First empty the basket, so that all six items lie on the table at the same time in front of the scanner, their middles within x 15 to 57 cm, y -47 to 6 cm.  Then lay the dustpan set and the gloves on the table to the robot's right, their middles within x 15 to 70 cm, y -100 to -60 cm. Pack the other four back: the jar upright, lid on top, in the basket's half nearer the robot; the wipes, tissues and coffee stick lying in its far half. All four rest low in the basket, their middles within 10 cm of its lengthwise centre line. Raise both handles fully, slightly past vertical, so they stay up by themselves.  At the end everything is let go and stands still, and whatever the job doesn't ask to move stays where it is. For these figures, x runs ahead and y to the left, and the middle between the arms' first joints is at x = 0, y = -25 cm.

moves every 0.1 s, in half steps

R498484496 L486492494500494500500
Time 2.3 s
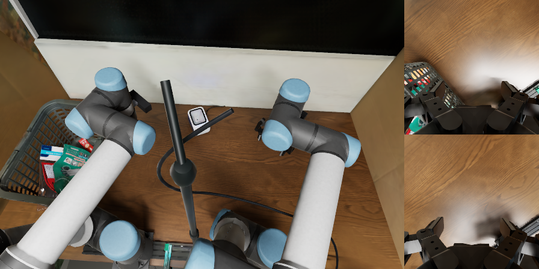C557 R566693362502600501573499432085 L440690368499600501573502431085

R494470494 L472484488500488502500
R486426484 L432462471502470504500
R478386476 L398442455504454506500
R470346468 L358434437504438508485
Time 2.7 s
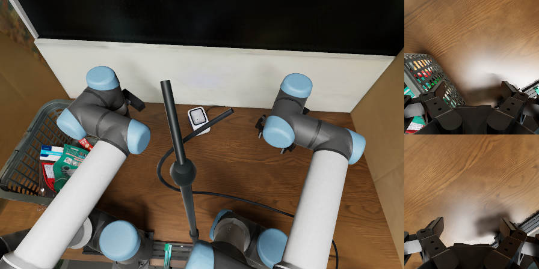C557 R565685361502600501573499432085 L434687366498600502579503439085

R464316462 L327432423506428508485
R460298458498500502500 L307444412504416512485
R458288454 L295456406502406514490
R458286454 L287472402502400514500
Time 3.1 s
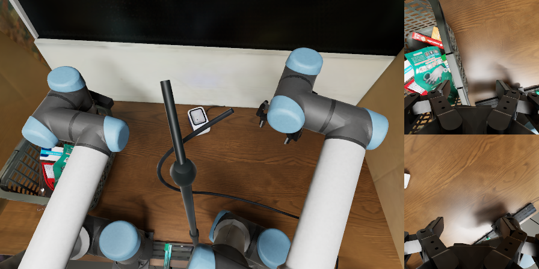C557 R561662357501600501573499432085 L412679357493600502595508468070

R458290454 L285486400500396514500
R462312458 L293502402500394514500
R464332462500500504500 L303518406500392516500
R472372470 L329538417500410514500
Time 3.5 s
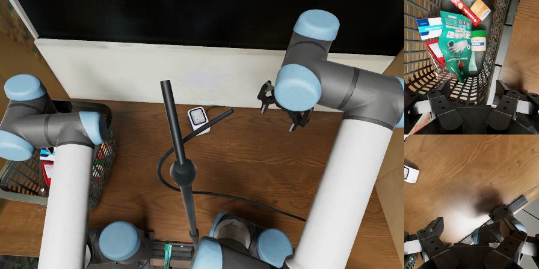C557 R557638352501600500573500432085 L387679346486599498598514511070

R478404476 L353556427500428512500
R486440484 L388602443500452508500
R490466490 L416642457500472504500
R494484494 L446658470498486502500
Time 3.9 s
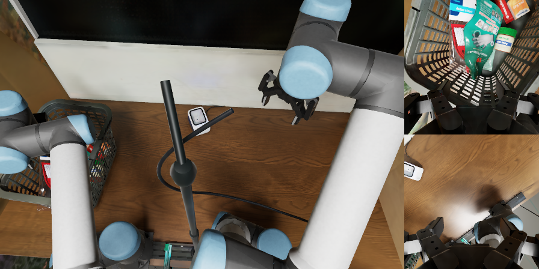C557 R555629350500600501573501432085 L372689339483598496592517534070

R496494498 L468662480498494500500
L484636486
L492608490
L498572492
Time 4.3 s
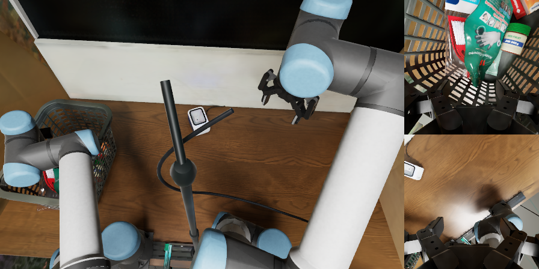C557 R555628350500600501573501432085 L369705337483598495592517536070

L500546494
L500528496
L500516496
L500510496
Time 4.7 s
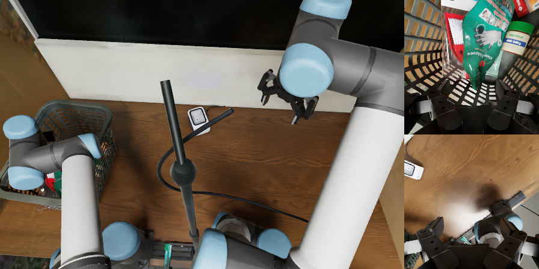C557 R554628350499600500573501432085 L369709337483598495592517536070

L500508496
L500506496
L500504496
hold
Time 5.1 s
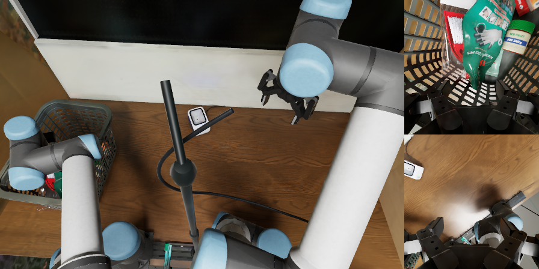C557 R554628350499600500573501432085 L369710337484598494592517536070

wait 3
L506508494506494508500
L512518486514490516500
L516540476522482530500
L518558470530478540500
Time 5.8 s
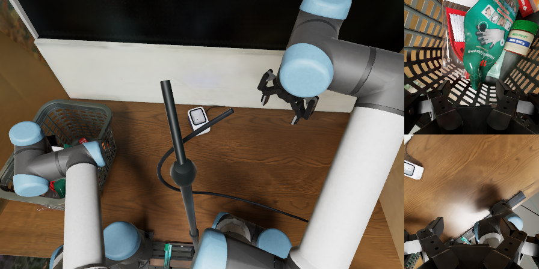C557 R554628350499600500573501432085 L370712335478597498589521540070

L508586476526482538500
L496608484520488532500
L486608494514492524500
L478602498510496520500
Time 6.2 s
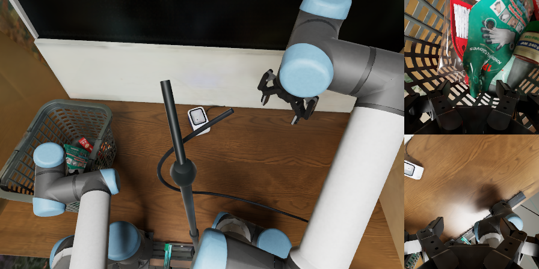C557 R554628350499600500573501432085 L370723332464593504583529548070

L472590502506498518500
L470580504504500518500
L470568506504500516500
L474556506502500514500
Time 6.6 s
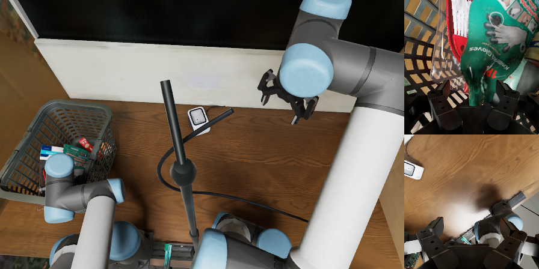C557 R554628350499600500573501432085 L367733333458590506580534549070

L482540504502500510500
L488524504502500506500
L494514502502502504460
L498506502500502502460
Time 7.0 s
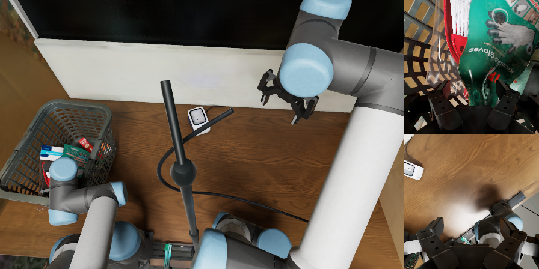C557 R554628350499600500573501432085 L365737333455589507579537549070

L498502502500502502460
hold
L500500502500500500460
L500500502500500500460
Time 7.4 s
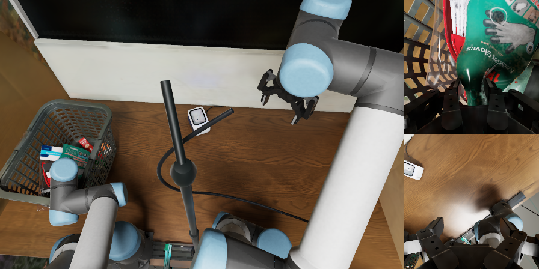C557 R554628350499600500573501432085 L365737333454589507579537549035

L502500502500500500465
L502500502500500500466
L502500502500500500466
L500500500
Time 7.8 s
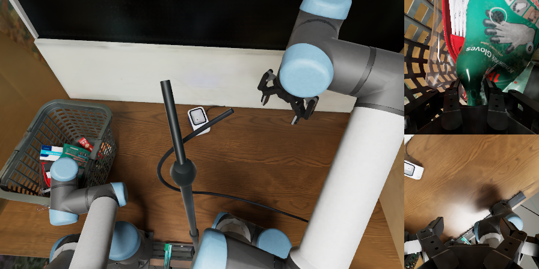C557 R554628350500600500573501432085 L365738333454589507579537549035

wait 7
L500480500
L500460500
L500406502
L500356504
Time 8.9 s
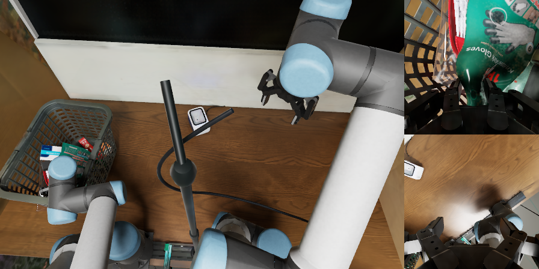C557 R554628350500600500573501432085 L365733333454589506579537549034

L502312508
L502280508
L504262508
L504250510
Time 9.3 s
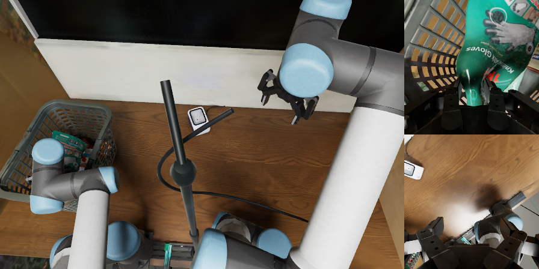C557 R554628350500600500573501432085 L365709334454589506579537549034

L520252512
L534258516
L564294519502502498490
L590328521502502494490
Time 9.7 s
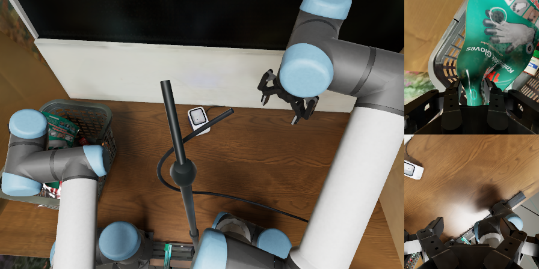C557 R554628350500600500573501432085 L368681337455589506579537549034

L636384527500506486490
L674428533500508480490
L704478536500508476490
L722516536498510476490
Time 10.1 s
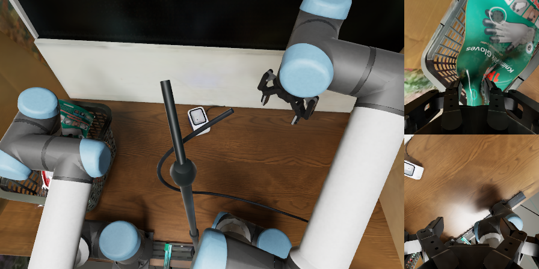C557 R554628350500600500573501432085 L387671341462592508583531546034

L732542536498510476490
L736560534498510476490
L736568534498510476490
L738574534498508476490
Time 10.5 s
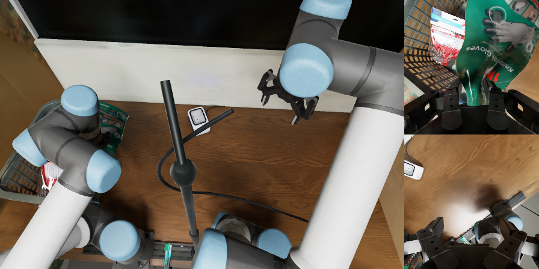C557 R554628350500600500573501432085 L415677346472595508588522543034

L738576532498508476490
L740578534498508476490
L740578534498510476490
L740580534498510476490
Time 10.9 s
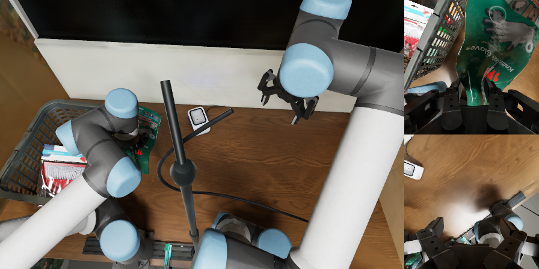C557 R554628350500600500573501432085 L444686351482598509591514540034

L740580534498510476490
L740580534498510476490
L742580534498510476490
L742580536498510476490
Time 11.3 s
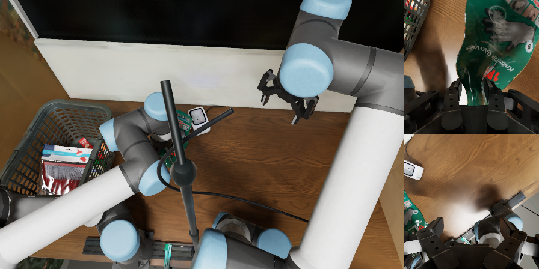C557 R554628350500600500573501432085 L472695356492599509593504536034

L742580536498510476490
L740580536498508476490
L738586536498510474490
L736592534498510474490
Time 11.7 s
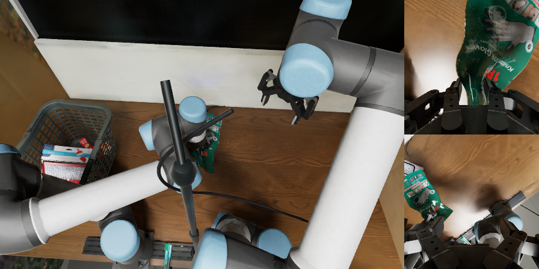C557 R554628350500600500573501432085 L501705360502600508595495532034

L718602532498510472490
L702610530498510474490
L672640525498510474490
L646666521498508476490
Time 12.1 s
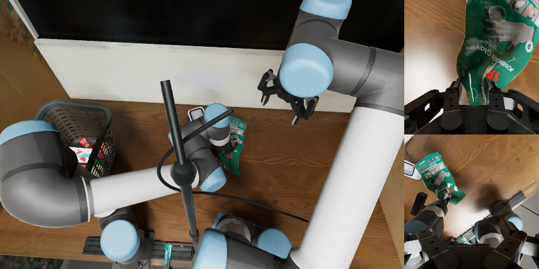C557 R554628350500600500573501432085 L525718365513599506595485529034

L602692513498508478490
L566712505498508480490
L536698500498508484490
L516680498498506486490
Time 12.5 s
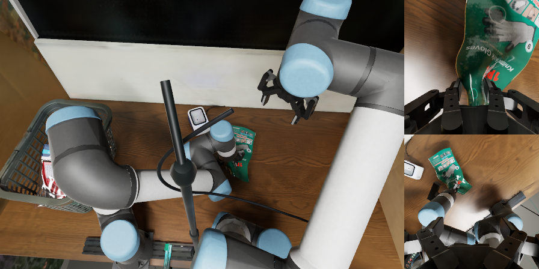C557 R554628350500600500573501432085 L536742366522597505594477526034

L504642496498504490490
L500612496498502494490
L498584496
L498566498
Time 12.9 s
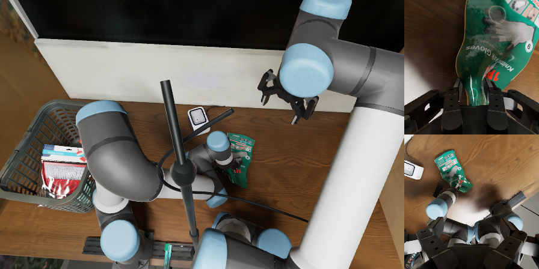C557 R554628350500600500573501432085 L536757366525597504593474525034

L498546498
L498530498
L498516498500500500537
L498510498500500500537
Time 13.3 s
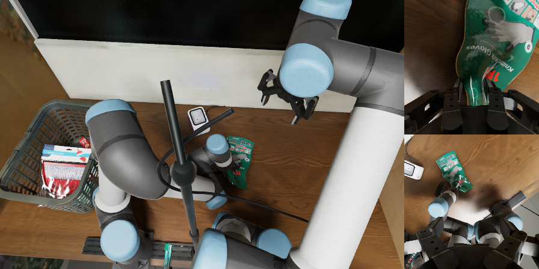C557 R554628350500600500573501432085 L536761366526597504593474525034

L498506498500500500537
L498506498500500500537
L498504498500500500528
L498504498500500500513
